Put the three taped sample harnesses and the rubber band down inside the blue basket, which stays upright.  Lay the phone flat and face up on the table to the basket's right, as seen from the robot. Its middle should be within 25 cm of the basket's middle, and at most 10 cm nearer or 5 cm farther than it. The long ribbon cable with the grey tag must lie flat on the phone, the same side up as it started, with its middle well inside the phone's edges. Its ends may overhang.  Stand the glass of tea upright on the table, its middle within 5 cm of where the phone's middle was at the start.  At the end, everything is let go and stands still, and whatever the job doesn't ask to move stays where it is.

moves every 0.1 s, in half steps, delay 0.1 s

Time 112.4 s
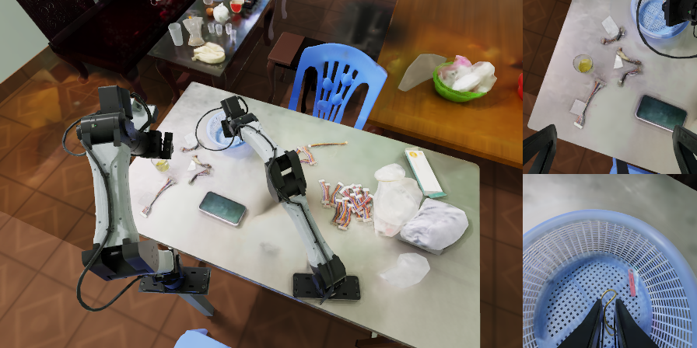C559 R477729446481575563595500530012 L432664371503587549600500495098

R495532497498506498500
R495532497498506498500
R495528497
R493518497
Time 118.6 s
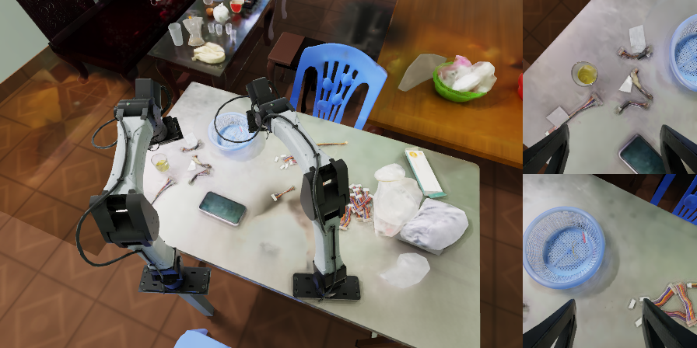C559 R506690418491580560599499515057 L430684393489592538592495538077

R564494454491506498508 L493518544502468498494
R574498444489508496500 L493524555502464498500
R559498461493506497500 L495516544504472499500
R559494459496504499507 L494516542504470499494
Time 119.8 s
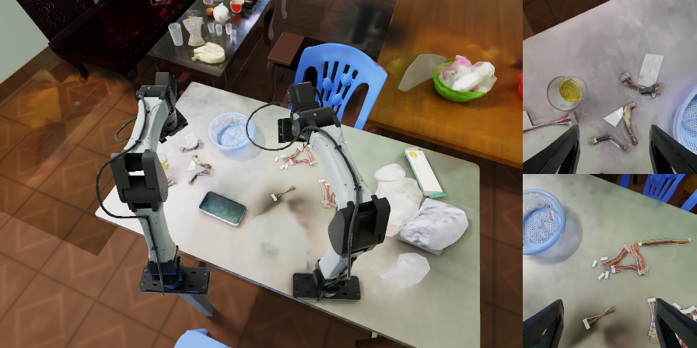C559 R533677396497582557600500504078 L428700411481595526570494571059

R558504453491502496508 L494522542500468498494
R570502445489502496500 L494528552500466498500
R551502461491500498500 L496526538500472500500
R549502459491500498507 L497530533500472500494
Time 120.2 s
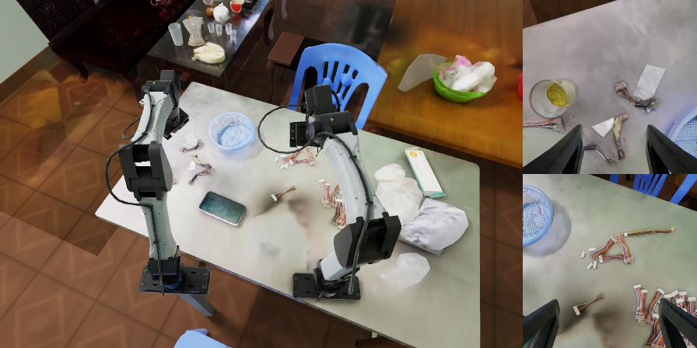C559 R542673389499583556600500501085 L428705418479596521560495580054

R552504455489500498507 L497528535500470500494
R564498446491502496500 L497538544500466500500
R547500462493500497500 L496534531500472500500
R547500460493498497506 L497540525498472500494
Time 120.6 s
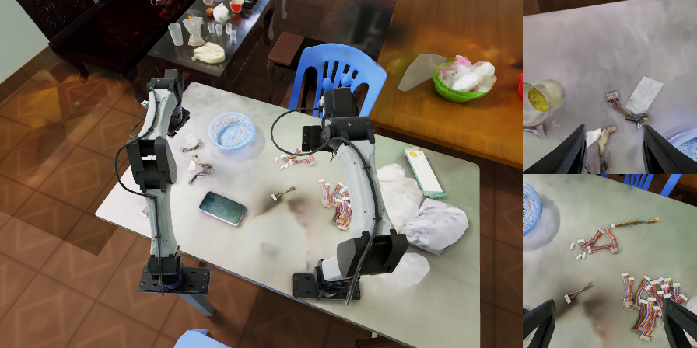C559 R550669381501584555600500498092 L427711423478596517548495587048

R552504456489500498506 L497540523500470500494
R561498451489500498500 L497546527500468500500
R544494464494498499500 L497542517498472500500
R536490474 L499538513498476502500
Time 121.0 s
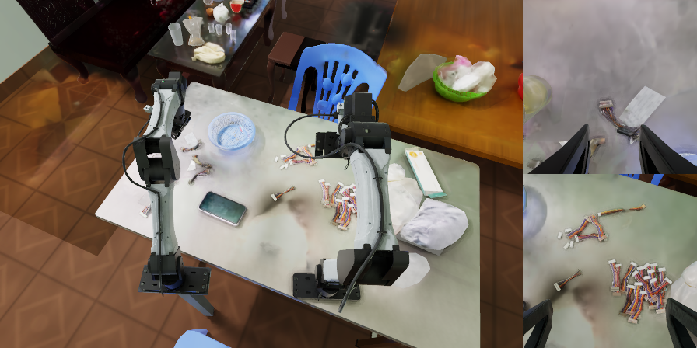C559 R559668373503586551600499495097 L427718427478597512537496593042

R532488477498496498500 L498530511500478502500
R532488477 L498526509500480502500
R527488482 L499526504500482502500
R523490485500496498500 L499524504498486502500
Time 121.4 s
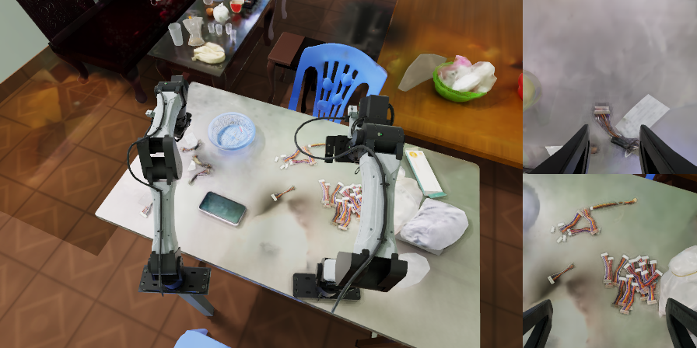C559 R564666369504587550600499494097 L427723428478597509528497596042

R518494488 L498522502498488502500
R516496490 L499524504498490502500
R516496490498498500500 L498522502498490502500
R516496489 L498522502498490502500
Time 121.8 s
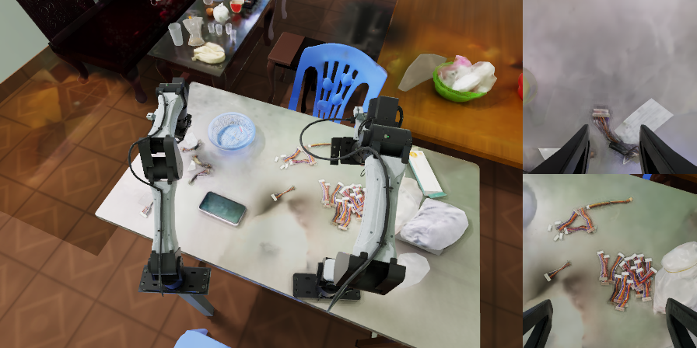C559 R567665367504587549600499494097 L427725428478597508523497597042

R516494490 L498522502498490502500
R513496493 L498518502498492502500
R508498498 L498512502499494504500
R504502499 L499506504
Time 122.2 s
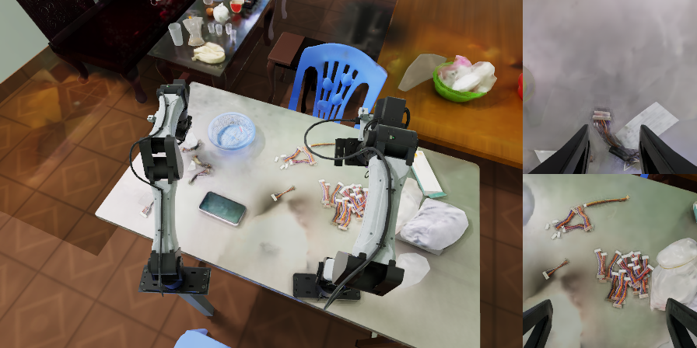C559 R569664365504587549600499493097 L427727428478597506520499598042

R504502499 L497504505
R504502499 L499504504
R504502499 L498506502
R504502501 L498504502
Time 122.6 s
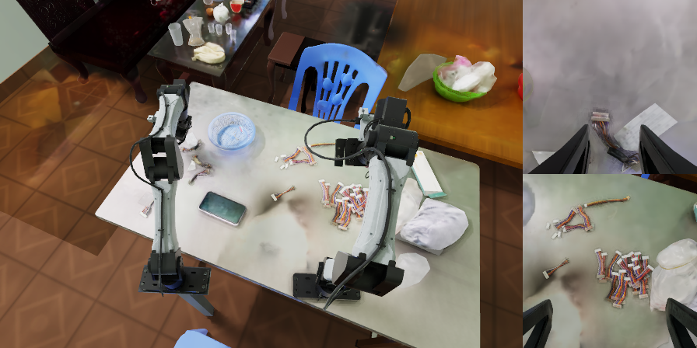C559 R569664365504587549600499494097 L426727428478597506519498598042

R502502502
hold
hold
R500504502
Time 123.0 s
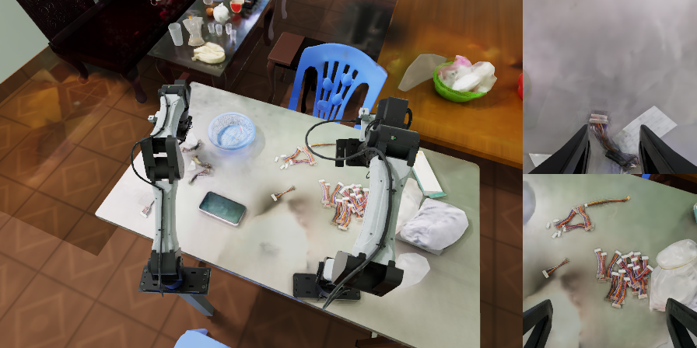C559 R569664365503587549600499495097 L426728428476597506518498598042

R502504502
hold
R500504502
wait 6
L504516489498504498500
L507532476496506499500
